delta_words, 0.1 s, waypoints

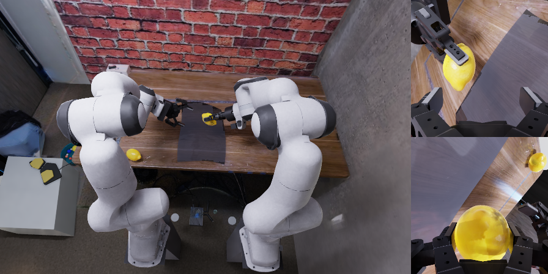R 33 957 713, -85 52 10, -49 -68 -55, 52. L -79 930 705, 84 54 -3, -47 69 -55, 85. Camera 1096, 1 85 53, 100 -1 0

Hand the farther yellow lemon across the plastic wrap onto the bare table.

R right 27 away 9 tipaway 4 ccw 2 tipright 2 close 40 L left 34 up 7 near 13 tipnear 3 ccw 1 tipleft 3 close 1
